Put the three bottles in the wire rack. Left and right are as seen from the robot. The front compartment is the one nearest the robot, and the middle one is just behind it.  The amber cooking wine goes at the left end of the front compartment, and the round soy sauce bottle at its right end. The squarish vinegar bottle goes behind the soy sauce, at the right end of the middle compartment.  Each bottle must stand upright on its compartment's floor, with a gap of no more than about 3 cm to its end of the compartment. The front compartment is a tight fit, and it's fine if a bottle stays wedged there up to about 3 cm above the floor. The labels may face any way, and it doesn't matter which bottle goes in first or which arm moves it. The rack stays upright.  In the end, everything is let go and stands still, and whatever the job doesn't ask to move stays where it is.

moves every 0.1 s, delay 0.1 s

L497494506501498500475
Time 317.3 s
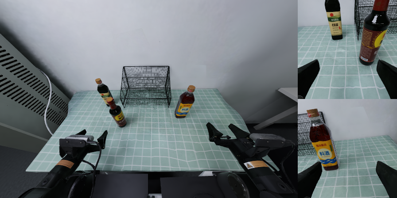C546 R577591293498519598600510500100 L433600292502538592600501497100

L494488512502496501475
L488478523505493501488
L485467531508492502500
L482459539511491502500
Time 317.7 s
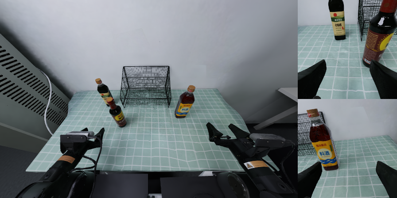C546 R577591293498519598600510500100 L431598296497539592600502502075

L480456544512491502500
L478458548513492502500
L478461551513494502500
L478464553515496501500
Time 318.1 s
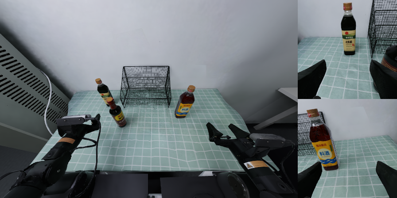C546 R577591293498519598600510500100 L424587309486530594599504513075

L479466554516499500500
L481468557517502499500
L483470559518504499500
L494472561519506498500
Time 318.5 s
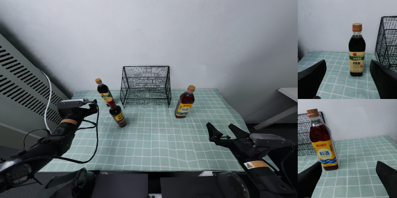C546 R577591293498519598600510500100 L416579327484517597599503516075

L504474562520507498500
L511477552517505499500
L514480541514503499500
L509487524509501500500
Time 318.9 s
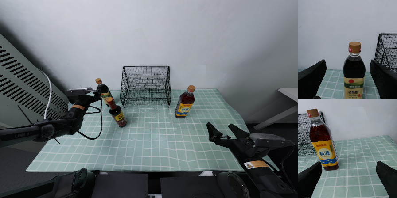C546 R577591293498519598600510500100 L417574346491501600600499509075

L504492512506500500500
L501494505503500500500
L501494504
L501495503
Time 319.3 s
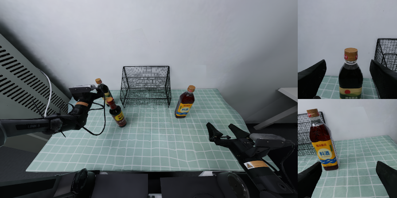C546 R577591293498519598600510500100 L418573349491497600600498509075

L500495503
L500497502
L500498502
hold
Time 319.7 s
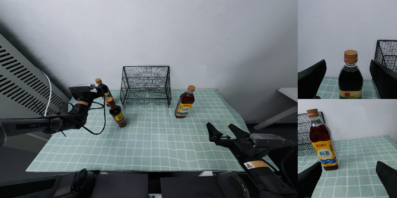C546 R577591293498519598600510500100 L418572350491496600600498509075

hold
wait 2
L502502513
L503503523
L503503527
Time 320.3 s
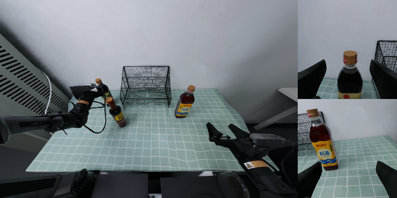C546 R577591293498519598600510500100 L419572353492495600600498508075

L501502518
L500503515
L499504514
L499504514
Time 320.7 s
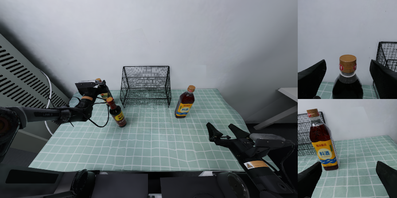C546 R577591293498519598600510500100 L419572360492494599600498508075

L499504512
L499504510
L499504509
L499505509
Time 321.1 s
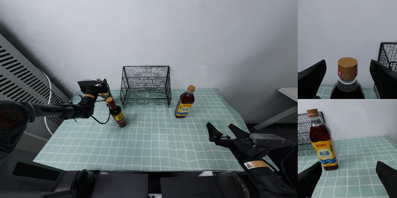C546 R577591293498519598600510500100 L419573364492494599600498508075

L499505509
L499505507
L499504504
L499504502
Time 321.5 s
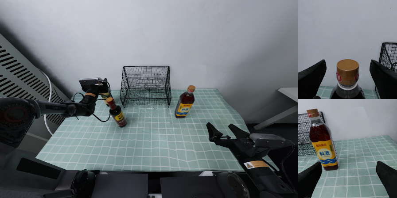C546 R577591293498519598600510500100 L419573366492494599600498508075

L500504501
L500504500
L500503500
L500503500
L500502500
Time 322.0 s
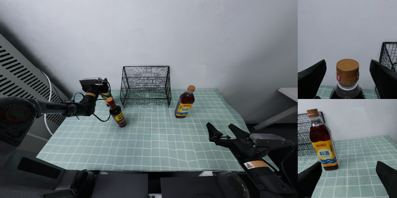C546 R577591293498519598600510500100 L419574367492494599600498508075

hold
hold
hold
hold
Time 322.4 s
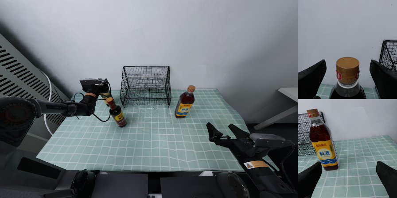C546 R577591293498519598600510500100 L419574367491496600600498508075

hold
L500499500501500500460
L500499500501500500460
L500499500501500500460
L500499500501500500460
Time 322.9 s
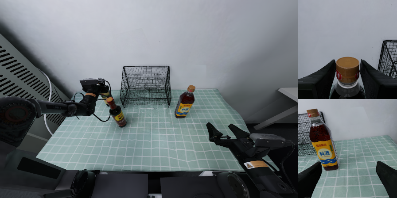C546 R577591293498519598600510500100 L419574367491496600600498509037

L500499500501500500467
L500499500501500500467
L500499500501500500468
L500484500501499500490
L499470500
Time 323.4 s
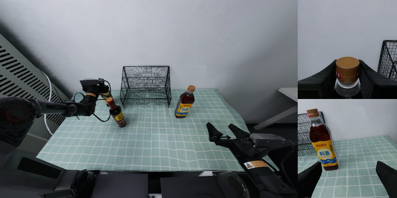C546 R577591293498519598600510500100 L419574367491496600600498509032

L500449498500497500490
L501427496503497500490
L506409493507497501490
L505421493510498501490
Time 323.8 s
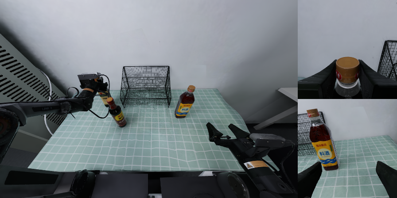C546 R577591293498519598600510500100 L419568367488506599599498512032

L507420490510498501490
L512418486509499501490
L517411483508499501490
L513424485510500501490
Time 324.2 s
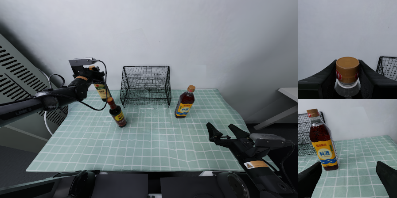C546 R577591293498519598600510500100 L422551365486506599599499514032

L519424485510502501490
L525423484510504502490
L538425486509506503490
L544427487510508502490
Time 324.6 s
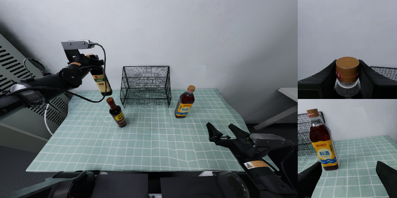C546 R577591293498519598600510500100 L430536363490505599600499510032

L543439491510506501490
L540452494509505500490
L538460498508504500490
L522469498506501500490
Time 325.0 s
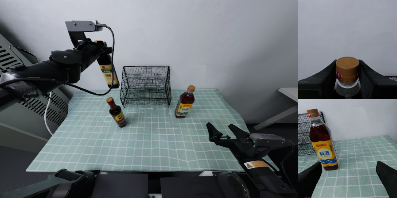C546 R577591293498519598600510500100 L447523363501500600600500499032

L522472499506500500490
L527472500506500500490
L534471501507501499490
L526472498506501498490
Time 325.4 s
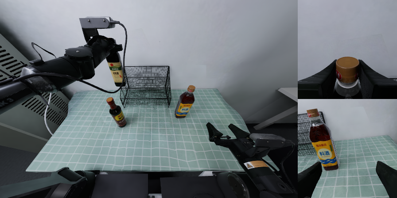C546 R577591293498519598600510500100 L458522365502500600600500498032

L527473498506501498490
L530473499506500499490
L535472501506500500490
L526473498506501499490
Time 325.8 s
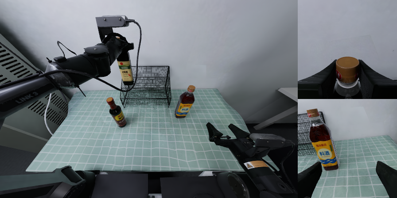C546 R577591293498519598600510500100 L469522368503500600600499497032

L526474498506501499490
L529474499506500499490
L536474501507500499490
L527474498506501499490
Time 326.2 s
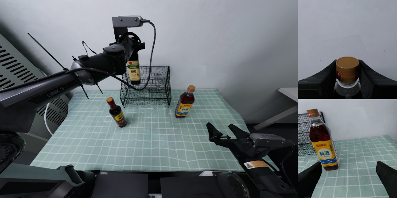C546 R577591293498519598600510500100 L480523370502500600600499498032

L527477498506502499490
L529479499506501499490
L531479500507501499490
L525477498507501499490
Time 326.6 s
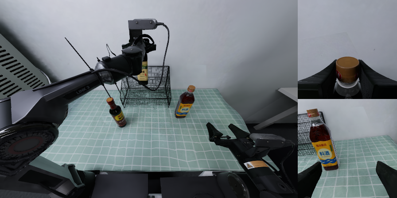C546 R577591293498519598600510500100 L492526373502501600600500498032

L521478497507501499490
L516476497507501499490
L513475497507501499490
L511474496507501499490
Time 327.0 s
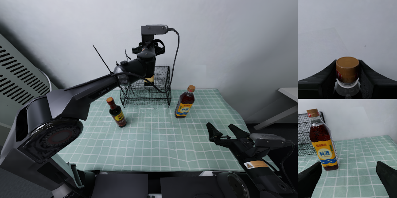C546 R577591293498519598600510500100 L501530374502501600600500498032

L509473495507501498490
L507471494507501498490
L505470494507502498490
L504470494507502498490
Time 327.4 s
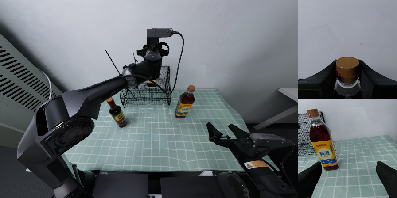C546 R577591293498519598600510500100 L505532375502502600600500498032

L504470495507502498490
L505470495507502499490
L502469494507502499490
L500467493508502498490
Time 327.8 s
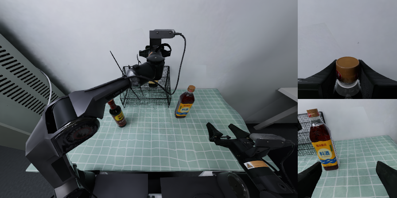C546 R577591293498519598600510500100 L507533376502502600600501498032

L497466493508501498490
L497466493508501498490
L497465493508501498490
L497464493508502498490
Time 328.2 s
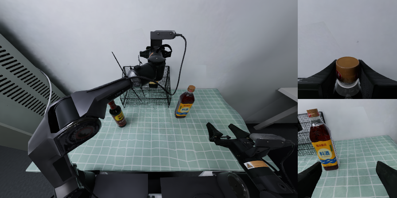C546 R577591293498519598600510500100 L508533376502502600600501498032

L497469493507502499490
L497477494505501499490
L499486496503501499490
L500494498
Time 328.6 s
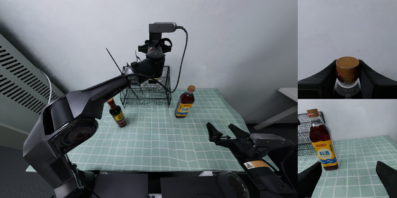C546 R577591293498519598600510500100 L506526374502496600600500498032

hold
L502502500
L502503501
L501502501
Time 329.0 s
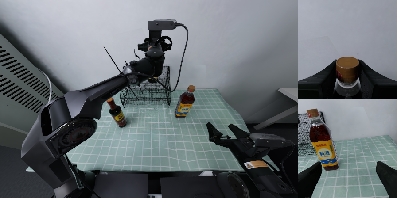C546 R577591293498519598600510500100 L507524374502495600600500498032

L501502501
L500502500
hold
L500502500
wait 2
L500506508499499500490
L499510516498499500490
L499515519497498499490
L497519519497498500490
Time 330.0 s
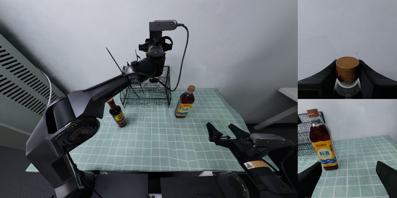C546 R577591293498519598600510500100 L508526376503495600600498497032

L495520518497497500490
L494519517498497500490
L501521512
L508524507
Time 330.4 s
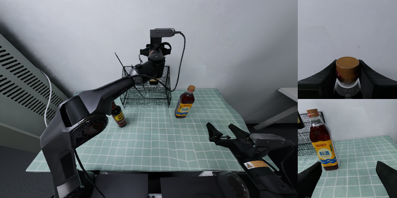C546 R577591293498519598600510500100 L508533380501499600600499499032

L513526504
L516530502
L519534500
L519537500
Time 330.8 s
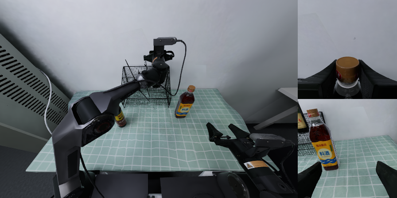C546 R577591293498519598600510500100 L512540382502499600600497498032

L519537500
L517536500500497501490
L509523500501497501490
L507517500501496500490
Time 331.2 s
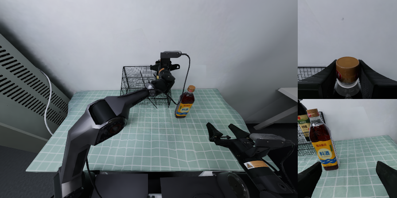C546 R577591293498519598600510500100 L520554381503501600600498497032

L505512500502496500490
L504510500503496500490
L502508500503496500490
L500507500503496500490
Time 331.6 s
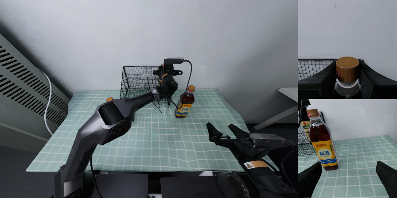C546 R577591293498519598600510500100 L524560381503501600600499497032

L497505500502496499490
L496503500502496499490
L496502500503497500490
L496502500503497500490
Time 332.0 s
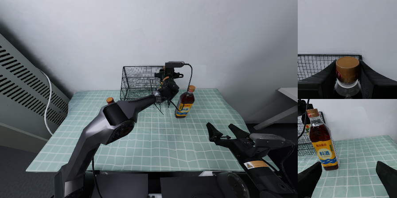C546 R577591293498519598600510500100 L526564381502502600600498498032

L496504500503496500490
L495507500502496501490
L495506500501496501490
L494504501501496501490
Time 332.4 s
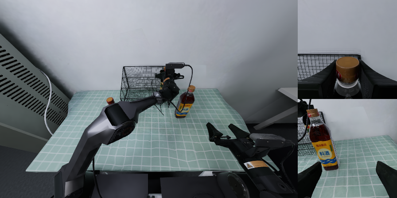C546 R577591293498519598600510500100 L527565381502500600600498498032

L494504501501496501490
L494504501501496501490
L494504501501497501490
L494504501501497501490
L494504502500497501490
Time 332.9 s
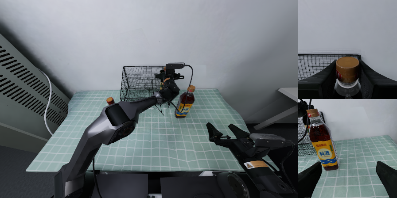C546 R577591293498519598600510500100 L527565381502499600600498498032

L495504501
L497504501
L498504501
L499503501
